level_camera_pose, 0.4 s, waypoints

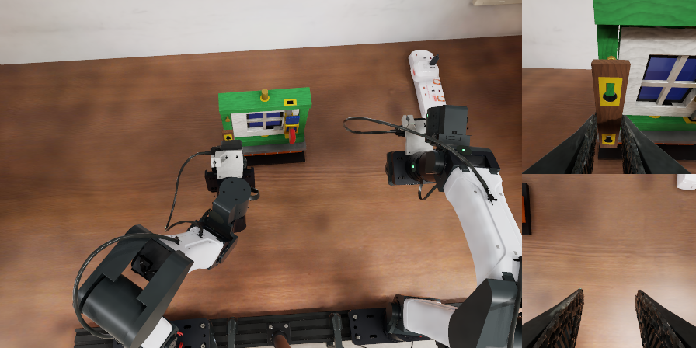R 303 767 308, -3 94 35, 100 1 7, 53. L -74 768 356, -7 22 97, 100 1 7, 24. Camera 909, 0 93 36, 100 1 0
R576692327497594535600501507053 L482692339493522597600501507024

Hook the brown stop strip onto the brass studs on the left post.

R576692327497594535600501508054 L482689342493520598600500507012
